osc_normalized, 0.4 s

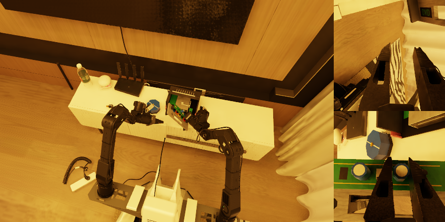R 468 -17 153, 66 58 -48, -1 -63 -77, 15. L 399 126 104, 25 -86 -45, -14 -49 86, 22. Camera -202 -51 1320, 49 12 -86, 24 -97 1

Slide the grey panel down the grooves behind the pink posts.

[-0.066, -0.038, 0.080, 0.364, 0.163, 0.153, 1.00, -0.072, -0.079, 0.059, -0.287, 0.224, 0.006, 0.56]
